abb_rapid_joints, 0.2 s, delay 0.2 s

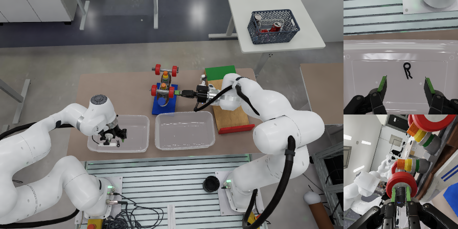R joints 13 -1 2 -145 111 103 -77, 448 -57 204, 17 98 2, 38 -5 -92, 17. L joints -53 -42 32 -165 16 117 149, 240 286 67, -20 -1 -98, 8 100 -2, 68. Camera -146 5 1179, 43 -3 -90, -5 -100 1
T_ROB_R: MoveAbsJ [12.8,-0.8,2.0,-145.5,111.1,102.8,-77.5], vmax, fine, tool0;
T_ROB_R: g_MoveTo 16.9;
T_ROB_L: MoveAbsJ [-52.7,-41.6,31.6,-164.8,16.5,117.3,149.2], vmax, fine, tool0;
T_ROB_L: g_MoveTo 67.9;

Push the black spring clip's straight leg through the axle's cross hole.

T_ROB_R: MoveAbsJ [13.0,-0.3,2.1,-145.0,111.2,102.9,-77.7], vmax, fine, tool0;
T_ROB_R: g_MoveTo 0.3;
T_ROB_L: MoveAbsJ [-53.8,-45.2,32.7,-167.9,21.2,117.6,147.8], vmax, fine, tool0;
T_ROB_L: g_MoveTo 68.0;
